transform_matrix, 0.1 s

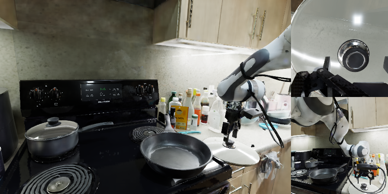R 614 -239 65, -3 2 -100, -17 98 2, 88. Camera 165 474 422, 88 -43 -20, -43 -90 3
matrix: -0.985 -0.172 -0.029 0.614 -0.172 0.985 0.016 -0.239 0.026 0.020 -0.999 0.065; gripper: 0.088

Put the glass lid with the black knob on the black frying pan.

matrix: -0.985 -0.170 -0.005 0.614 -0.170 0.985 0.004 -0.239 0.004 0.005 -1.000 0.051
